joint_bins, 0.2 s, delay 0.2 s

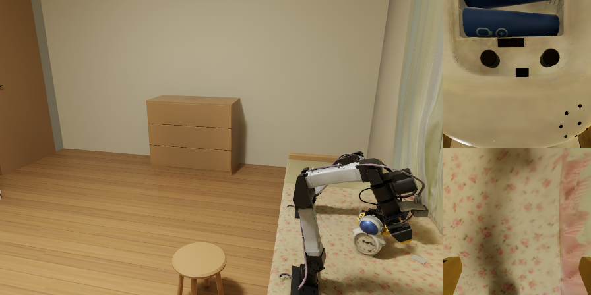R joints -13 76 95 -82 -6 -11, 276 -355 311, 48 0 -88, 0 -100 0, 94. L joints -28 126 93 -68 68 -80, 272 -6 118, -49 -79 -37, 86 -52 -3, 90. Camera -82 -1403 900, -23 93 -30, 97 24 0

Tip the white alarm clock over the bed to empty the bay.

128 128 128 128 128 128 255 128 132 127 129 123 130 154
